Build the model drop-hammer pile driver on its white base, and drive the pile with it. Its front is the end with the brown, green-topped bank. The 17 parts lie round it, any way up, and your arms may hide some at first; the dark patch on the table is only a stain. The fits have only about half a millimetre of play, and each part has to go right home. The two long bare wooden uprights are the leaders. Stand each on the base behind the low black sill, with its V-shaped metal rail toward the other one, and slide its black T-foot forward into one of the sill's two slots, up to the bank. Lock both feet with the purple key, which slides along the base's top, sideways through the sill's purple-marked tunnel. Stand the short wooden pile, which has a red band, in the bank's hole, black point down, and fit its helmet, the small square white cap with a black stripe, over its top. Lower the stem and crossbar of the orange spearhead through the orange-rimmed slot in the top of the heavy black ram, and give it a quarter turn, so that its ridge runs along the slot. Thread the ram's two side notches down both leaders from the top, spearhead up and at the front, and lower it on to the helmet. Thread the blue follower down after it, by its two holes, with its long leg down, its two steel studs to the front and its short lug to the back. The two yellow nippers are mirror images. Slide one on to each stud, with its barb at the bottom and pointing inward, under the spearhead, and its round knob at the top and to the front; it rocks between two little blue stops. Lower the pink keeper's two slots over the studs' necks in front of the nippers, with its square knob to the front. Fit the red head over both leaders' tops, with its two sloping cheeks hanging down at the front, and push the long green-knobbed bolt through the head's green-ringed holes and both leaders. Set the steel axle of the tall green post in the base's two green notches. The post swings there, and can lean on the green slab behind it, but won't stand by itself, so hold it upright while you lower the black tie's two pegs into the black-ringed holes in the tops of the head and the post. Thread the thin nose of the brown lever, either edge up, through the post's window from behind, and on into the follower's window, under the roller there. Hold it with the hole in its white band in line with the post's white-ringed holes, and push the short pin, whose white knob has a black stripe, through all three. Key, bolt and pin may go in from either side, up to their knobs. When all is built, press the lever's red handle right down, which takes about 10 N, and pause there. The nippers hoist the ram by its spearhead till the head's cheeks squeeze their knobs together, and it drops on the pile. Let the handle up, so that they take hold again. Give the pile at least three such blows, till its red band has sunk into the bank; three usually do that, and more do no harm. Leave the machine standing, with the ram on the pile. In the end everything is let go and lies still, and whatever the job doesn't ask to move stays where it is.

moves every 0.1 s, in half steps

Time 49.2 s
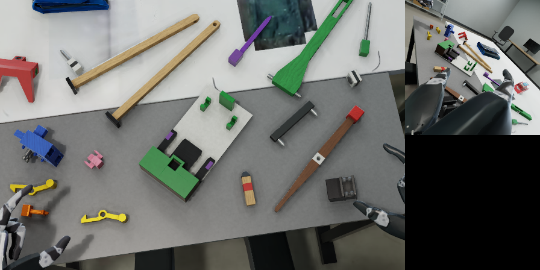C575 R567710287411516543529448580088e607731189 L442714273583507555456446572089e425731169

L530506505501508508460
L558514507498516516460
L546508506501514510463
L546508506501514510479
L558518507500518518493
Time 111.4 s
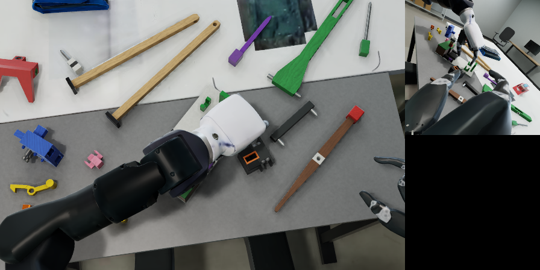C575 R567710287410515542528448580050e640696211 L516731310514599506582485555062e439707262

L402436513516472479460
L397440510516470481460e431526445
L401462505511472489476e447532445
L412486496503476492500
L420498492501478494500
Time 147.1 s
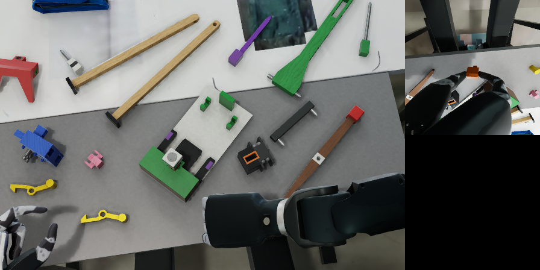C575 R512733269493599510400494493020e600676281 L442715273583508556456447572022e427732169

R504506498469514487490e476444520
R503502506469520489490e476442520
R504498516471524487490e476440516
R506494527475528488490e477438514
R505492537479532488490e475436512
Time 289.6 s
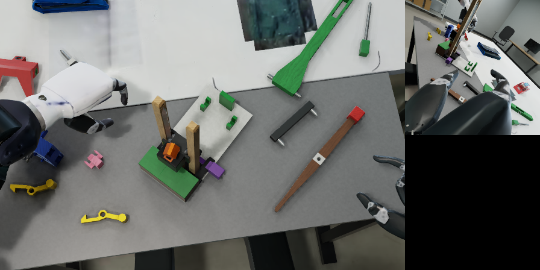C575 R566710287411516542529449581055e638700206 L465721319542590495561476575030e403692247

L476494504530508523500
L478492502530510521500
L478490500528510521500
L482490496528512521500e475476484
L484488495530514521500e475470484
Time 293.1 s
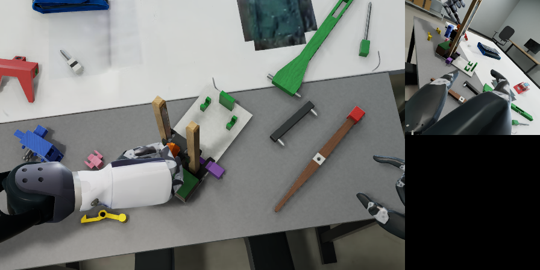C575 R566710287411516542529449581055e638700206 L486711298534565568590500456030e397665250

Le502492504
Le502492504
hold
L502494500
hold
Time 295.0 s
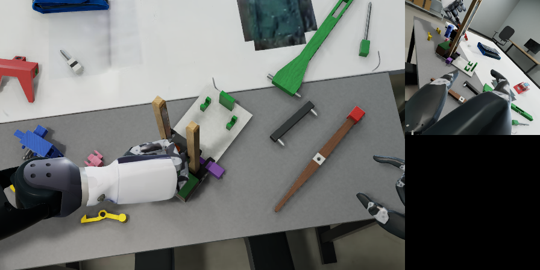C575 R566710287411516542529449581055e638700206 L488714300535564568589500454030e400666252

L500504500
hold
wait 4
L500502500500500500470
L498502500500498498470
L498502500500498498487
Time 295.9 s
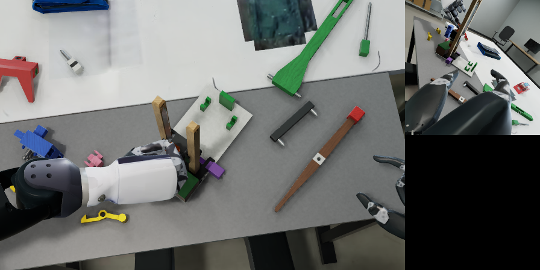C575 R566710287411516542529449581055e638700206 L488714300535564569589500455017e400667252

L498502500500500500487
L500502498500500500487
hold
L498500500498508502490
L498500500498516502490
L496502502500522502490
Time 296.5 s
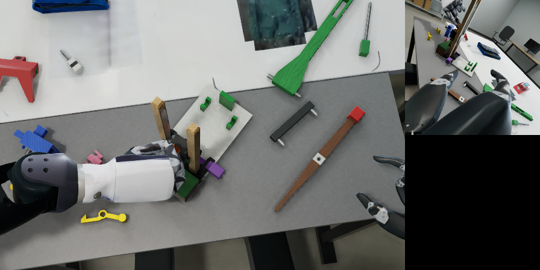C575 R566710287411516542529449581055e638700206 L488714300540564565585499448017e400666253

L498502502500524502490
L498502504500522502490
L500502504500522502490
L500502504500520502490e518482522
L500502504500518502490e520482522
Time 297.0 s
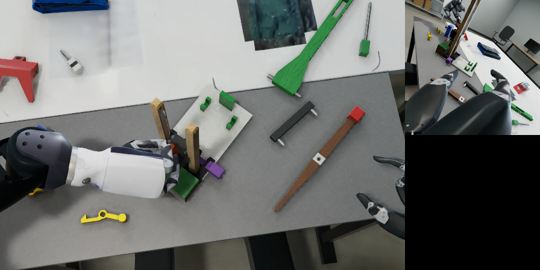C575 R566710287411516542529449581055e638700206 L488714300553564556574499432017e403665256

L500502504502512502490
L502500504
hold
hold
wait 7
L500500502500498500523
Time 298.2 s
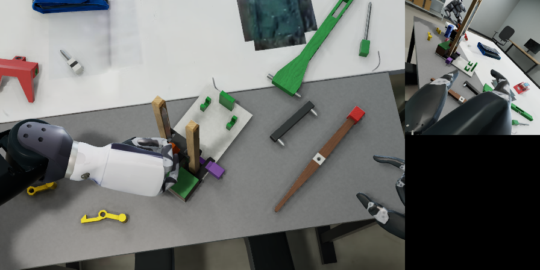C575 R566710287411516542529449581056e638700206 L488714300554564555571500430017e404663257

L500500500500498500523
L500498500500500500515
L500496500500500500505
hold
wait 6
L487482493498498500500
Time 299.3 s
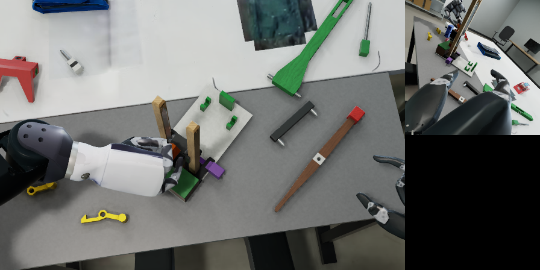C575 R566710287411516542529449581056e638700206 L488715300554565554571500430031e404663257

L475464486498496498500
L466454497501482492500
L463456511501470488500
L458466518499466486511
L454476520497464488511
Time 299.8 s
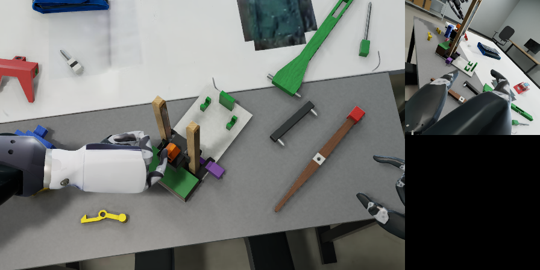C575 R566710287411516542529449581056e638700206 L480706302546561564583494445036e397660249

L446480519497462490507
L442480517497462490500
L438482518497460490500
L438484518497460492500
L447488527495462491500
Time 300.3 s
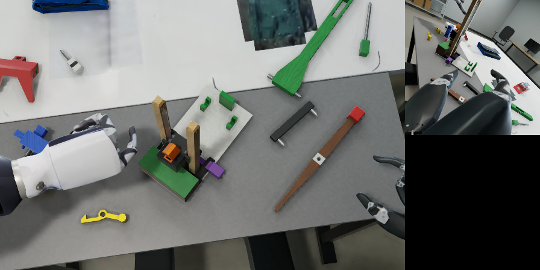C575 R566710287411516542529449581056e638700206 L466702307527561575596486477038e390659239

L454488538493462491500
L462492545491462489500
L466496545491464489500
L466502541489466489500
L466506537487466489500
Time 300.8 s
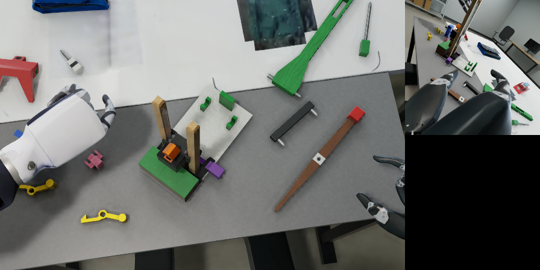C575 R566710287411516542529449581056e638700206 L457701317508567574597477510038e389659238

L463510533487466489500
L463514527485466489500
L462520521481468490500
L462522517481470490500e500524498
L461524510481470488500e498528496
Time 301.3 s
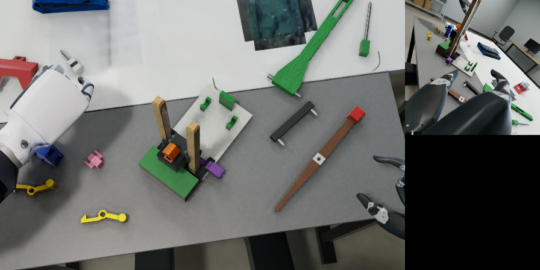C575 R566710287411516542529449581056e638700206 L447704323494577564587473540038e390661239

L464532503477470486500
L462540496475470488500
L464536495475472490500
L467536489473474489500
L469536485473474487500e497522494
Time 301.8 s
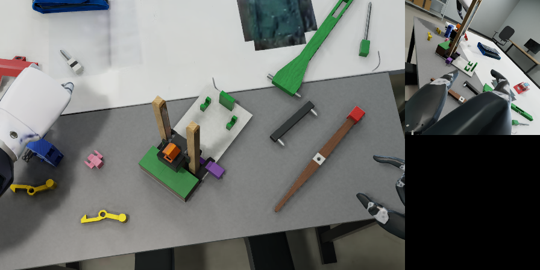C575 R566710287411516542529449581056e638700206 L438713321490590542572478566038e389664238

L472538479473476487500e497524490
L475544471471478487500
L477548464469480489500
L479544462469480487500
L483540462471482487500
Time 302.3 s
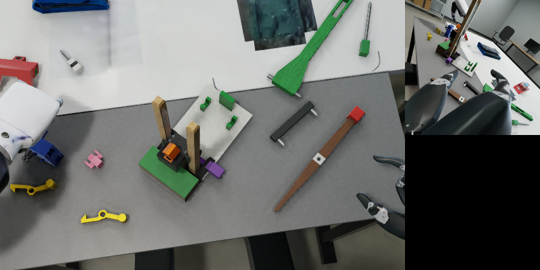C575 R566710287411516542529449581056e638700206 L434724313495599515557490581038e389668236

L485538466475486490500
L488526477482492494500
L490524483488494497500e499520492
L495524485490494497500e499524492
L497526486490496495500
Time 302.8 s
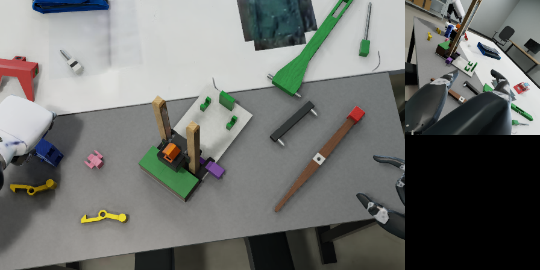C575 R566710287411516542529449581056e638700206 L432730308499600502551499586038e388670235

L499524490494498497500
L499520494
L500518496496498498500
L500518498
L498518500
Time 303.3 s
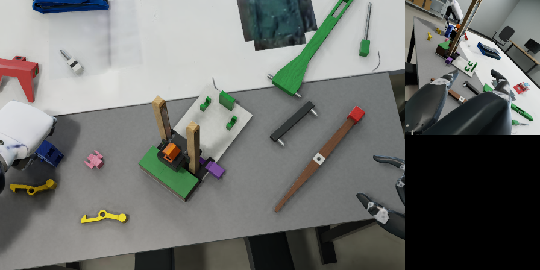C575 R566710287411516542529449581056e638700206 L431733307500600500550500587038e388672235

L502518498
L502514498
L502510498e500516496
L500504500e500514496
hold
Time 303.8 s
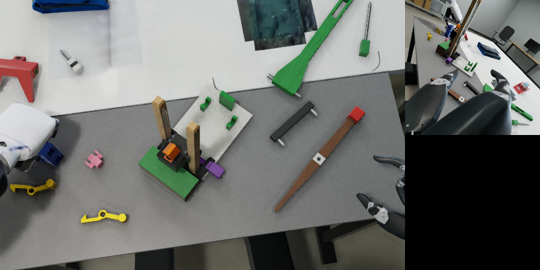C575 R566710287411516542529449581056e638700206 L432735307501600499550500587038e389675234

hold
hold
hold
L498508500
L498514498
L500516498
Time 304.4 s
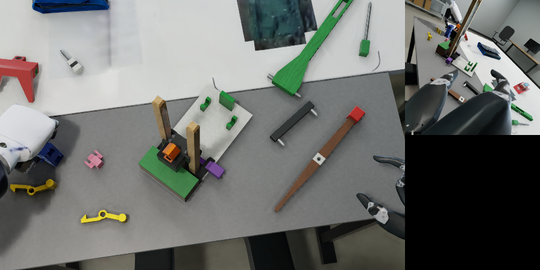C575 R566710287411516542529449581056e638700206 L431737307501600499550501587038e389676234

L502516498
L502516498502500500500
L500516498
L500510498
L500504500
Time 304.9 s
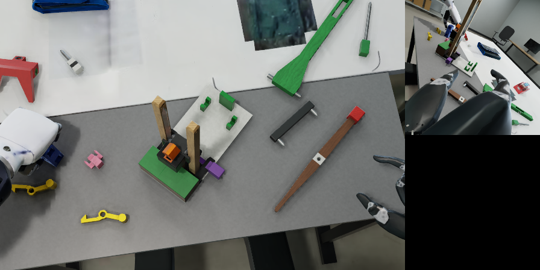C575 R566710287411516542529449581056e638700206 L432740306501600499550500586038e389677234

hold
hold
L500500502500498502460
L500498502500498502460
L502496500500500500480
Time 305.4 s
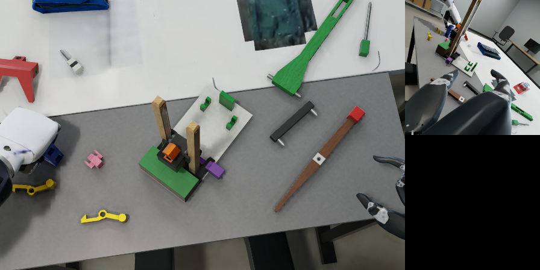C575 R566710287411516542529449581056e638700206 L432740307500600500550500587025e389677234

L500498498500500500479
L500500498500500500479
hold
L502474502
L502450504
L524428506497496488490
L541412512496492476490
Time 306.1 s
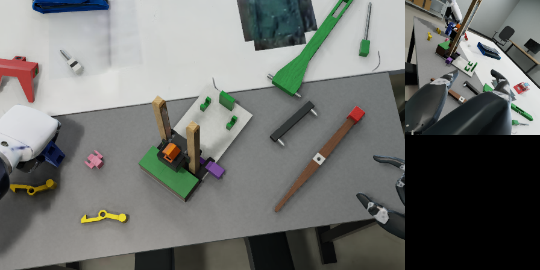C575 R566710287411516542529449581056e638700206 L435733306506600496548501588025e389674235

L557418511493494469490
L564430508491494465490
L566436504489494465490
L568438500487496465490
L571436497487500465490e512510517
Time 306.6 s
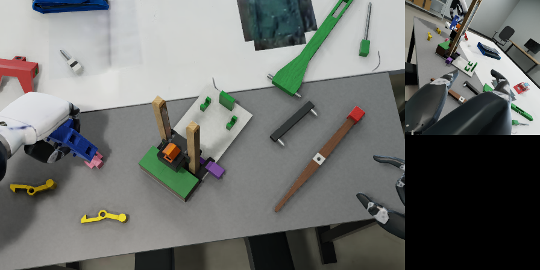C575 R566710287411516542529449581056e638700206 L449717306535593485543498590025e390672238

L569434492487500465490e512510517
L569432488487502465490
L566432484485504464490
L564424480485508464490
L560420480485508466490
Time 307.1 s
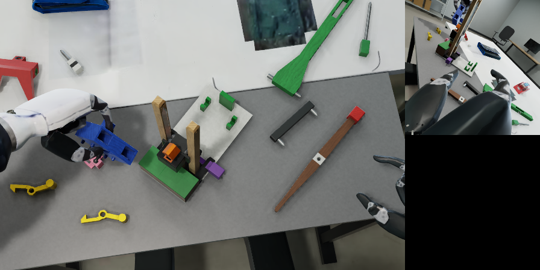C575 R566710287411516542529449581056e638700206 L465702301561574471544498590025e393673241

L556416477485510466490
L555414473487512467490e505476515
L549414468487514467490e503470512
L543414468489514471490
L537412467487516471490
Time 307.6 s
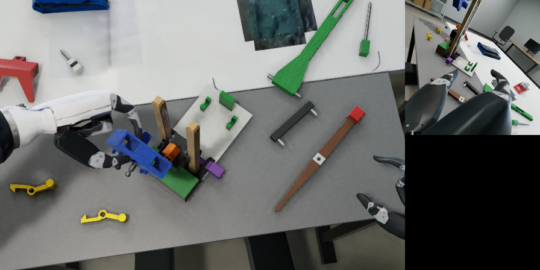C575 R566710287411516542529449581056e638700206 L478682293574549454554497584025e394670245

L535408467487518469490
L531418489485514468490e512476521
L527424509481512468490e519474528
L522446540480504476490
L521462558482502478490
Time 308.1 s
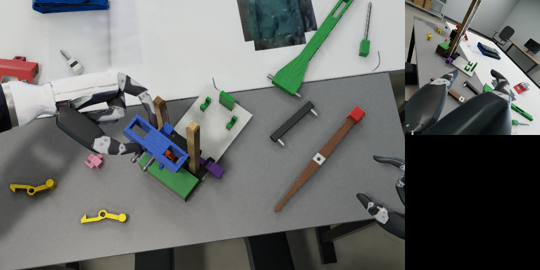C575 R566710287411516542529449581056e638700206 L484666295579521443559497580025e399667251

L519474556484502482490
L520482548485502485490
L518486540487502485490e531492531
L517488534489502487490e526488527
L513494527491500491490
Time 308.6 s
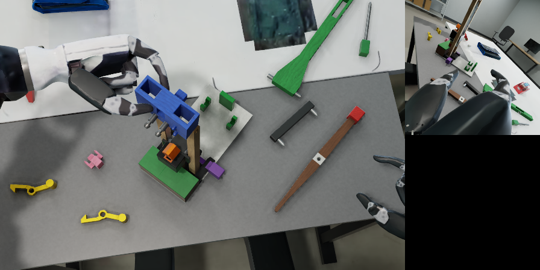C575 R566710287411516542529449581056e638700206 L487664306581505441559500581025e406668259

L510490517495500493490
L505498507
L502504502
L502508500498502496490
L502512500
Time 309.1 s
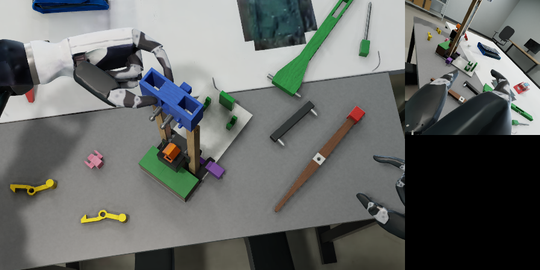C575 R566710287411516542529449581056e638700206 L488665308581502441559500581025e408669260

L502514500e500496500
L502512500e500492500
L500506500
L500492502
L500488500
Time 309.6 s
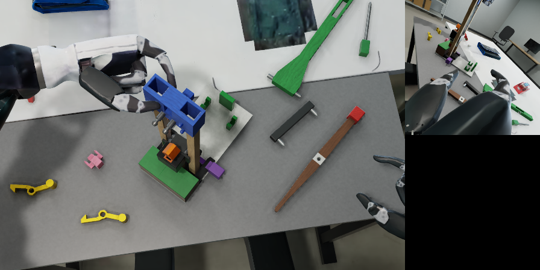C575 R566710287411516542529449581056e638700206 L489669307580501440560502580025e409669261

L500490500
L500490500
L500490500
L500494500
L500496500
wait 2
L498498500
L498500500498498498490
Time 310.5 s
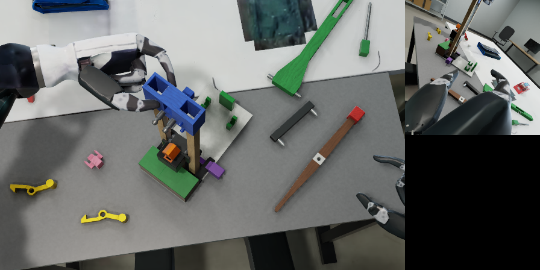C575 R566710287411516542529449581056e638700206 L489668307580501440560501580025e409669261

L498504500
L496508500
L498512500
L500514500
L500518500
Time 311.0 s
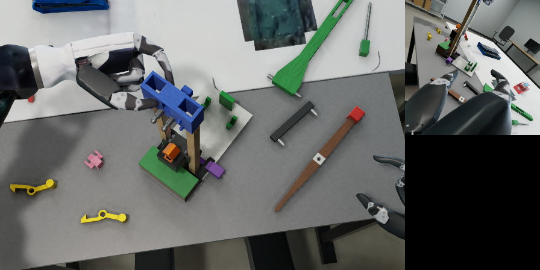C575 R566710287411516542529449581056e638700206 L488668308581499441559500581025e408670260

L500520498
L500522498
L500524498
L500522498
L502522500
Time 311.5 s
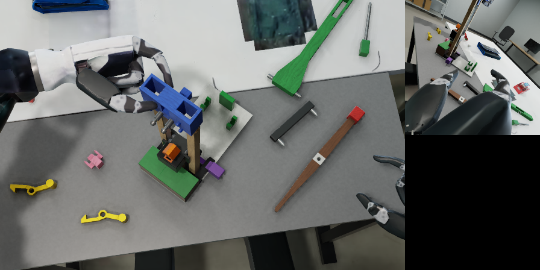C575 R566710287411516542529449581056e638700206 L488669308581498441559498581025e408671260

L502528500
L500500500500500500490
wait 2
L502508500
L504508498
L506506497
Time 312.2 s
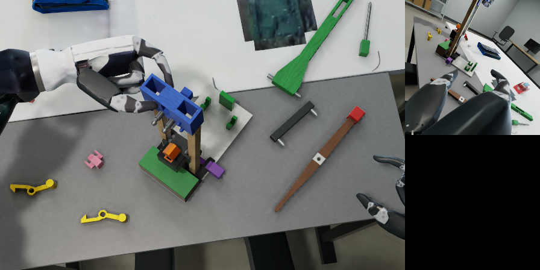C575 R566710287411516542529449581056e638700206 L488669308581498441559498581025e408672260

L502508498
L500512498
L500516500
L500520500500500504490
L500524500
L500500500500500500490
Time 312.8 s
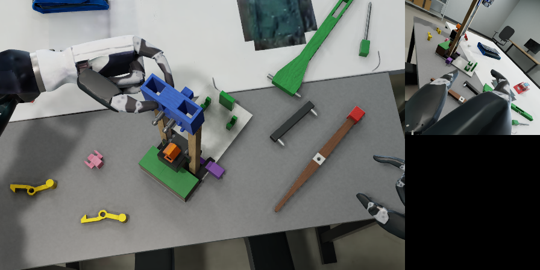C575 R566710287411516542529449581056e638700206 L488670308581498441559497581025e408672260

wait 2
L500504500
L502506498
L504506498
L502508498500500502490
L500514500
L500518500499500506490
L500524500499500506490
L500526500499500508490
L500500500500500500490
L500500500
